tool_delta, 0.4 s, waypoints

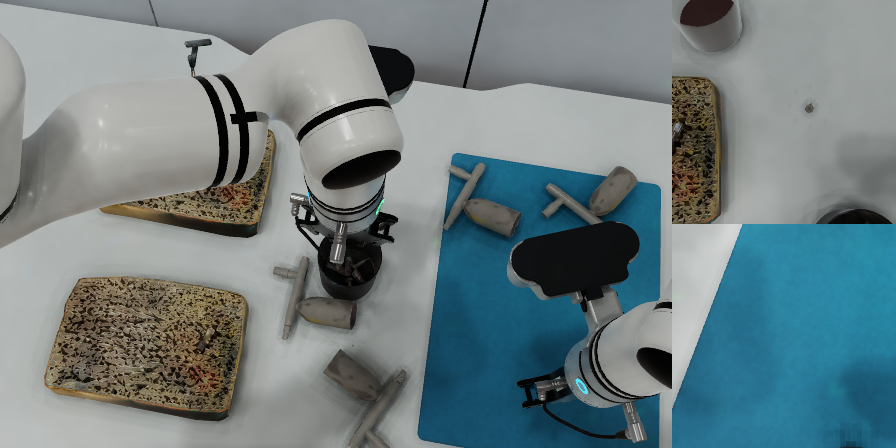R 208 755 176, -2 99 10, 99 0 17, 2. L 11 693 319, 3 97 23, 98 2 -19, 23. Camera 775, 0 90 43, 100 0 0

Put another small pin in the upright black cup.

R500500500500500500498 L547478527492535514502
